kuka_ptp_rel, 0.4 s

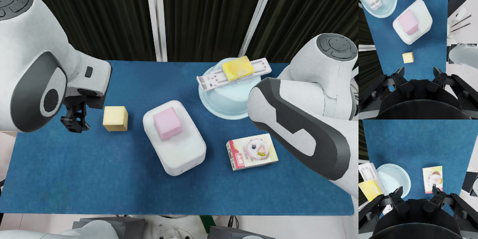R joints 0 -15 1 -151 1 139 36, 421 -241 189, 4 1 -100, -99 -16 -4, 85. L joints -1 -41 -1 -153 1 113 44, 333 241 307, 1 3 -100, -100 3 -1, 85. Camera 114 2 849, 37 3 -93, 9 -100 1

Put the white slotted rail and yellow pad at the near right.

R: PTP_REL {A1 0.17, A2 14.87, A3 -0.32, A4 21.78, A5 -0.21, A6 -7.12, A7 -7.32}
